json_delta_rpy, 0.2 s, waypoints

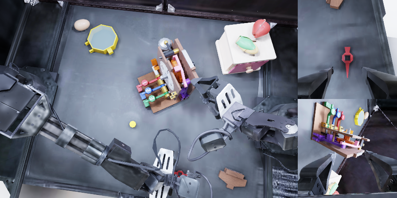R 27 -127 225, 48 62 -62, 32 53 78, 67. L -215 -101 49, -5 -50 -87, -100 10 1, 50. Camera -128 -18 718, 23 4 -97, 13 -99 -1

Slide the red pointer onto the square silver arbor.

{"right": {"grip": 1.00}, "left": {"position": {"x": -3.2, "y": -5.8, "z": -4.1}, "rotation": {"roll": 0.0, "pitch": -0.2, "yaw": -0.1}, "grip": 0.76}}
